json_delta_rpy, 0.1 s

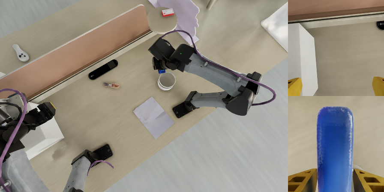R 267 -241 165, 47 -12 -87, -30 -95 -3, 38. L 267 341 260, 56 0 -83, 0 -100 0, 78. Camera 2 3 800, 22 -12 -97, -47 -88 1

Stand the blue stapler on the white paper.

{"right": {"position": {"x": -12.0, "y": 9.7, "z": -6.0}, "rotation": {"roll": -0.1, "pitch": 0.1, "yaw": 2.3}, "grip": 0.34}, "left": {"grip": 0.85}}
